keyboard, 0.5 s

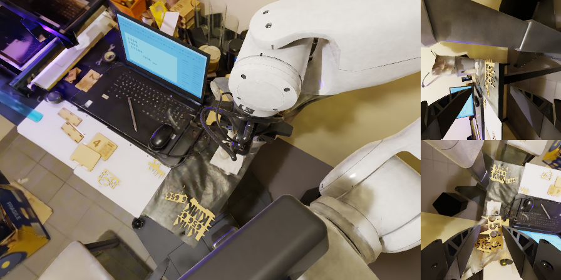R 76 477 179, 1 100 0, -93 1 36, 43. L -135 782 -131, 49 43 76, -23 90 -36, 88. Camera 848, 0 95 32, 100 0 0

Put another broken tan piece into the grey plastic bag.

R> d30 r11 w53 e7 x15 L> x1
